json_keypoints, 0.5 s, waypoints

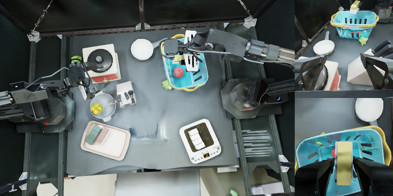R 158 -150 198, 15 24 -96, 99 -7 14, 32. L 107 175 200, 33 -86 -40, -94 -33 -7, 64. Camera -143 11 908, 20 -1 -98, -7 -100 -1
{"right": {"points": [140.0, -178.6, 313.5, 132.5, -148.0, 194.9, 183.6, -151.5, 202.0]}, "left": {"points": [68.2, 277.4, 248.1, 67.8, 160.9, 197.3, 147.0, 188.2, 203.5]}}

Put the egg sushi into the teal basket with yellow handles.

{"right": {"points": [174.7, -197.7, 308.0, 183.3, -174.3, 188.8, 222.4, -180.2, 197.4]}, "left": {"points": [68.2, 277.5, 248.1, 67.7, 160.9, 197.3, 147.0, 188.2, 203.5]}}
